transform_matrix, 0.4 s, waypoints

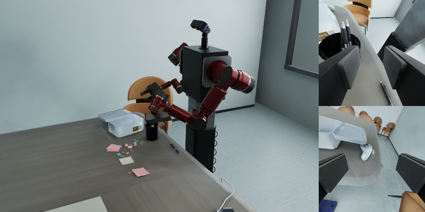R 284 -429 139, 92 0 -38, 11 -96 27, 78. L 335 99 149, -42 -69 -59, -90 39 19, 34. Camera 939 1740 890, -32 -88 -34, -94 34 0
right matrix: 0.365 0.111 0.924 0.284 0.295 -0.955 -0.002 -0.429 0.883 0.274 -0.382 0.139; gripper: 0.078
left matrix: -0.101 -0.903 -0.417 0.335 -0.613 0.387 -0.689 0.099 0.784 0.186 -0.593 0.149; gripper: 0.034

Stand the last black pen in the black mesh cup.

left matrix: -0.116 -0.929 -0.352 0.309 -0.882 0.260 -0.394 0.133 0.457 0.265 -0.849 0.081
